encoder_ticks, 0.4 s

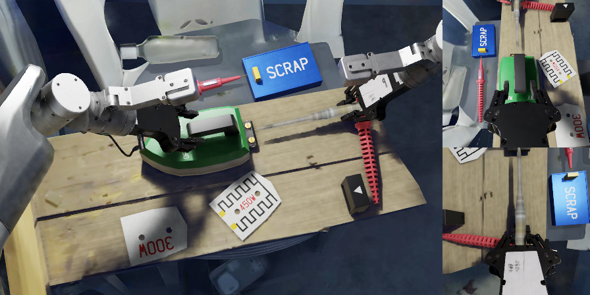R joints 72 46 -93 -54 35 -6 68, 490 -248 91, 0 58 -81, 100 0 0, 18. L joints -77 34 94 -70 -47 13 -56, 491 34 164, -1 -71 -71, -100 0 0, 42. Camera 124 68 1119, 32 -7 -95, -22 -97 0
2863,2574,984,1436,2447,1977,2823,18,1168,2433,3119,1256,1510,2197,1416,42

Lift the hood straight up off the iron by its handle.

2863,2574,984,1436,2447,1977,2823,0,1179,2415,3121,1265,1511,2195,1429,42
